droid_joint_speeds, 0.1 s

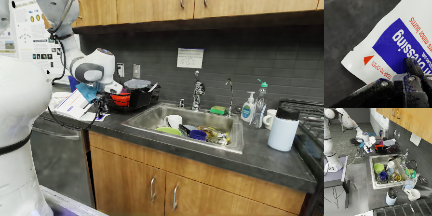R joints 13 7 6 -142 44 161 3, 490 176 166, 15 31 -94, 40 85 35, 0. Camera -143 -394 465, 90 32 -30, 34 -94 3

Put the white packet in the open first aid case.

[-0.10, -0.14, -0.04, -0.18, 0.11, -0.04, -0.23, 1.00]
